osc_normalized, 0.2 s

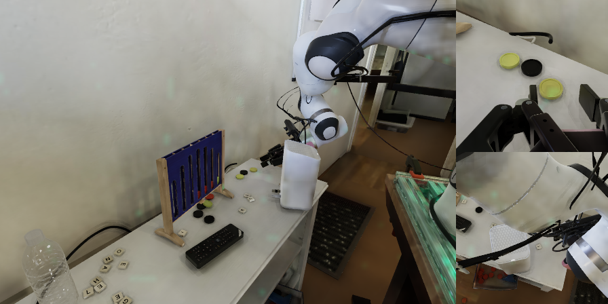R 521 -360 43, 83 27 -49, 31 -95 -1, 49. Camera 336 571 515, 31 -85 -42, -94 -35 0

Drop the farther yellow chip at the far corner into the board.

[0.059, 0.021, -0.061, 0.000, 0.000, 0.000, -0.10]
